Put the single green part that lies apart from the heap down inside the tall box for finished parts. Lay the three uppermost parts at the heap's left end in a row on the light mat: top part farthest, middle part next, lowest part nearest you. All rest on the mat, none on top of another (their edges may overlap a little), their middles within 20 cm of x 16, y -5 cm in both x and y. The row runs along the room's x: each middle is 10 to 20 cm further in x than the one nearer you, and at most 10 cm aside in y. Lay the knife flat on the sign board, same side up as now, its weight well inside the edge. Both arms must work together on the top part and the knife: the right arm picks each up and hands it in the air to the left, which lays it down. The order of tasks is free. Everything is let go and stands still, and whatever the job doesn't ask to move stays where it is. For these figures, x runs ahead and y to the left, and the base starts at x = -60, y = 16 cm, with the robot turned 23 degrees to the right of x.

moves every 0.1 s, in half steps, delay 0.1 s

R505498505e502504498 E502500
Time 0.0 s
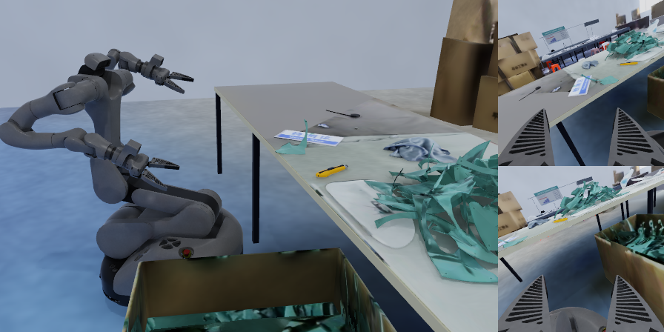C520 R424655655592537489476532408119e264617689 L424589801593534485475529408119e286609822 E500530

R519488519501496496500e509518493
R541474540505492491500e522538487
R560460562506490489500e535558478
R573448582508486487500e550572468
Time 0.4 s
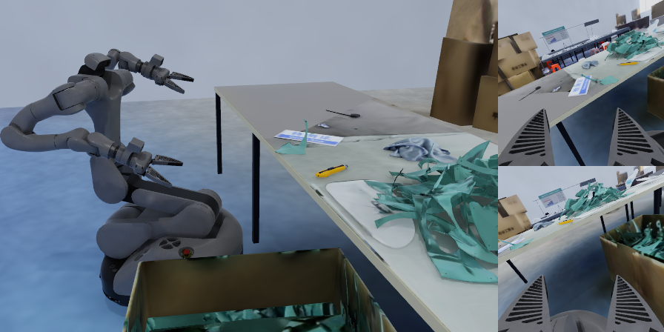C520 R429652661594534493480535408119e267621688 L424589801593534485475529408119e286609822 E500530

R582430601506480483500e563582462
R584416617501476480500e578586456
R580406627497472478500e593586449
R569404631493470479500e606584441
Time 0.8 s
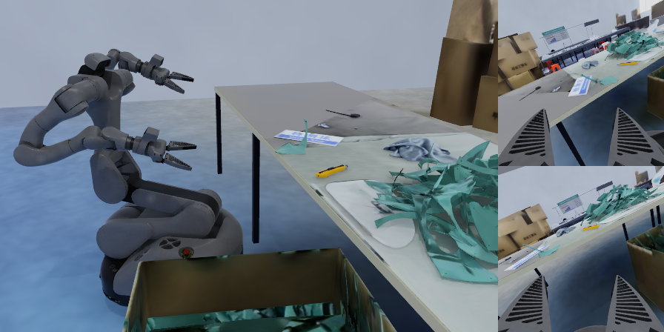C520 R444639682597524508498540408119e280636680 L424589801593534485475529408119e286609822 E500530

R555406635487470480500e620576437
R543412633479470481500e630566434
R529420623471470480500e639552432
R520428608466474479500e639536430
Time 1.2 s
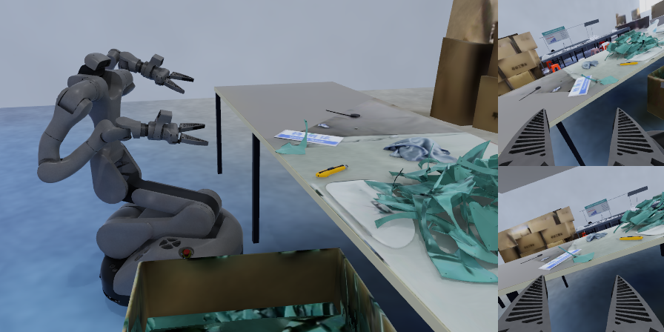C520 R453623710595514527522529407119e302650668 L424589801593534485475529408119e286609822 E500530

R512440593462478479500e637520431
R509452573458482478500e633506431
R510462551458486478500e623492433
R511470533458490478500e612482438
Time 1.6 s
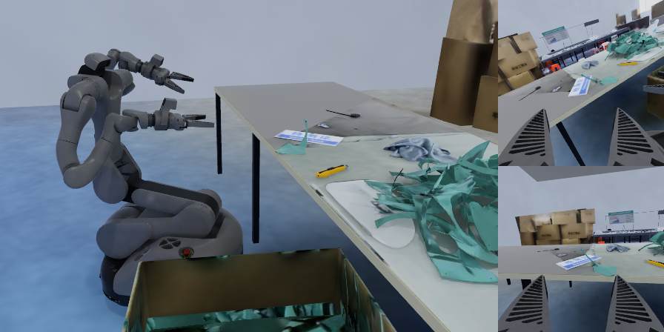C520 R455614728592510538538501408119e328654656 L424589801593534485475529408119e286609822 E500530

R513476518460494480500e599476446
R515480504465498483500e584474455
R514484498472498486500e567474463
R512486496478500489500e546478473
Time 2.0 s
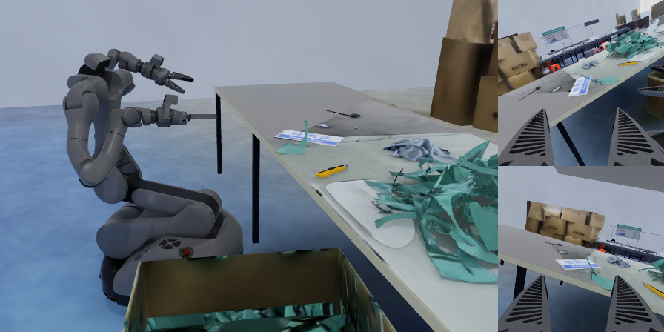C520 R457611732591510540541474412119e345650646 L424589801593534485475529408119e286609822 E500530

R508492497487500492500e528486484
R504494497495500495500e511494490
hold
hold
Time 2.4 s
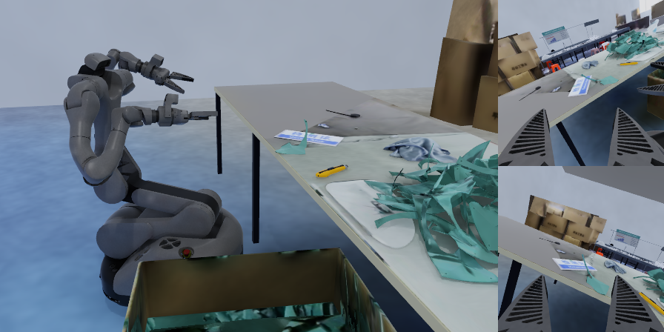C520 R458610732592509539539465415119e350647642 L424589801593534485475529408119e286609822 E500530

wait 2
B505500499
B510500499
B515500499
B519500499
B521500499
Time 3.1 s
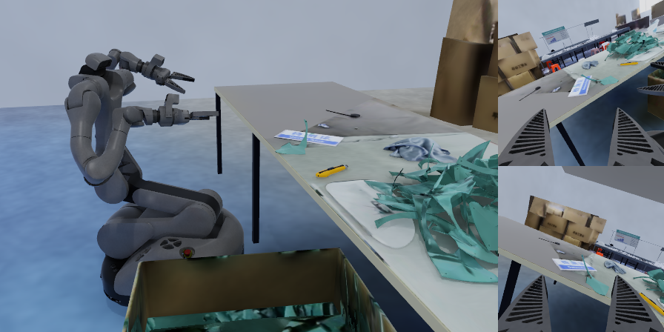C520 R460610731592509539539465415119e352647642 L425589801593534485475529408119e287609822 E500530

B521500499
B522500499
B522500499
B522500498
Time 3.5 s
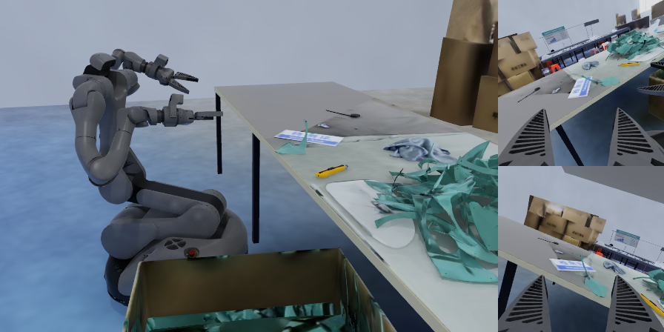C520 R464610731592509539539465415119e356647641 L430589800593534485475529408119e292609822 E500530

B522499498
B522499498
B522499499
B522499499
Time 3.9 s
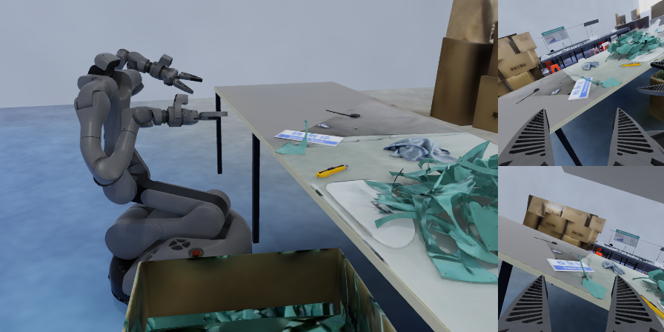C520 R470610730592509538539465415119e361647640 L435589799593534485475529408119e298609821 E500530

B522499499
B522499498
B522499498
B522499498
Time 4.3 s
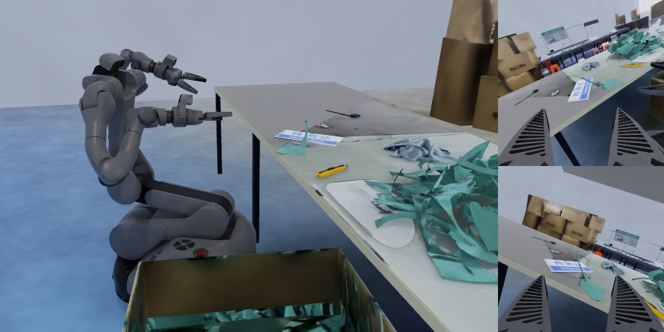C520 R475610729592509538539465415119e366647640 L441589798593534485474529408119e303609821 E500530

B522499499
B522499499
B522499499
B522499498
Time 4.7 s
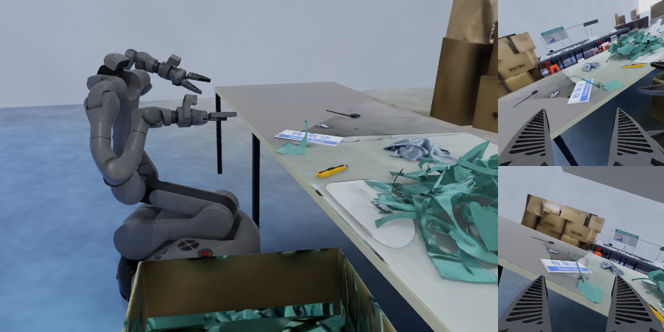C520 R480610728592509538538465414119e371647639 L446589797593534485474529408119e308609820 E500530

B522498498
B522498498
B522498499
B522499499
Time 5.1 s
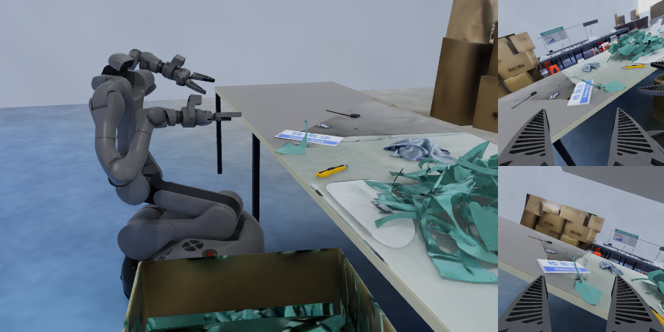C520 R485610727592509538538465414119e376647638 L451589796593534484474529408119e314609820 E500530

B522499498
B522499498
B522499499
B522499499
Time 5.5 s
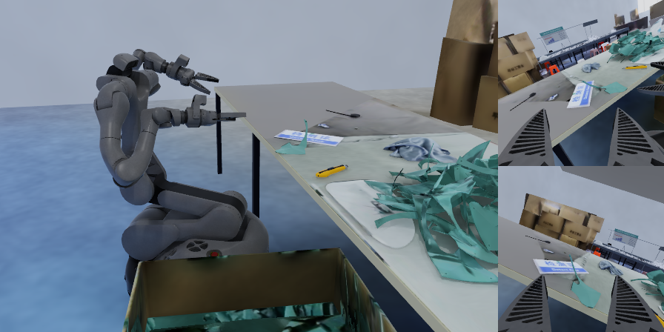C520 R490610726592509537538465414119e380647638 L456589795593534484474529408119e319609819 E500530

B522499499
B522498498
B522498498
B522498498
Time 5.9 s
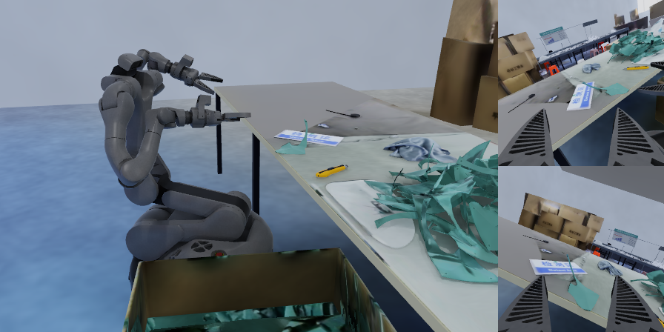C520 R495610725592509537538465414119e385647637 L462589795593534484473529408119e324609818 E500530

B522499499
B522499499
B522499498
B522499498
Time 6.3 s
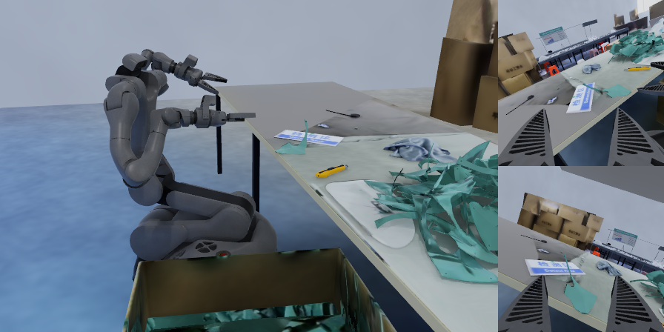C520 R500610724593509537537465414119e390647636 L467589793593534484473529408119e329609818 E500530

B522499498
B522499499
B522498499
B522498498
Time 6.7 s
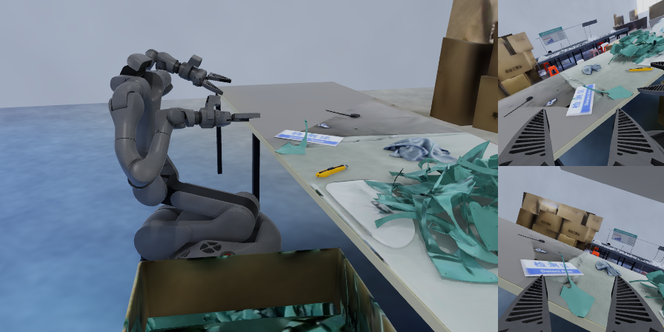C520 R505610723593509537537465414119e395647635 L472589793593534483473529408119e335609817 E500530

B522498498
B522499498
B522499499
B521499499
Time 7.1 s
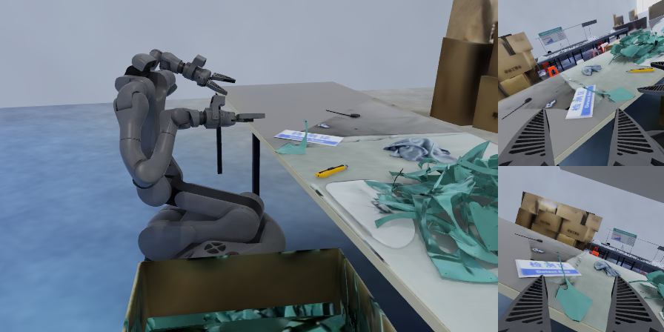C520 R509610721593509536537465414119e399647635 L477589792593534483473529408119e339609817 E500530

B521499499
B522499498
B522498498
B522498498
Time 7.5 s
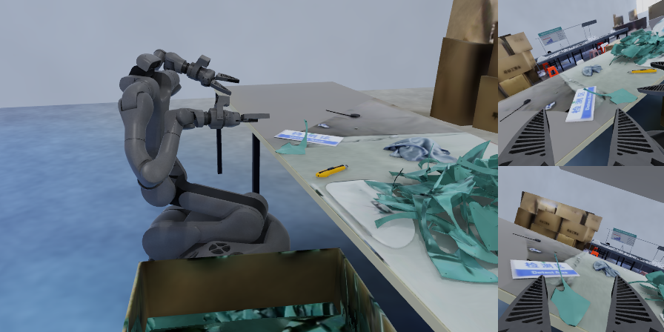C520 R515609720593509536537465414119e404647634 L482589791592534483472529408119e345609816 E500530

B522498499
B522499499
B522499499
B522499498
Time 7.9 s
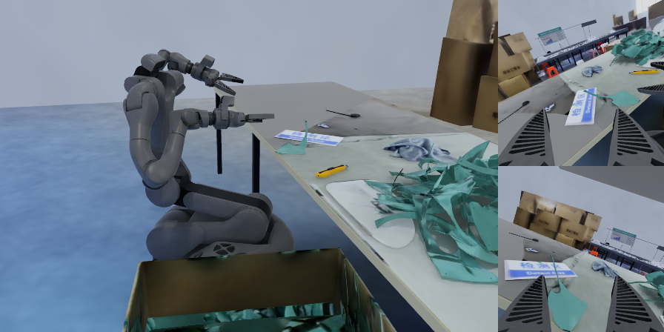C520 R520609719593509536537465414119e409647633 L488589789592534483472529408119e350609815 E500530

B522499498
B522499498
B522499499
B522499499
